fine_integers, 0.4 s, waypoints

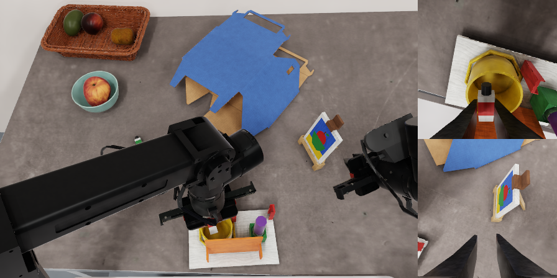R 248 -221 191, 59 25 -77, 39 -92 0, 17. L 173 31 96, -10 0 -99, 31 -95 -3, 14. Camera -1 1 710, 50 5 -87, 0 -100 -5
24782,-22100,19067,-27714,-5676,-10060,1686,17257,3106,9570,-30843,-4931,1610,1413

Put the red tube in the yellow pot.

24777,-22103,19054,-27714,-5676,-10067,1730,16907,2824,7497,-30845,-5076,1475,0
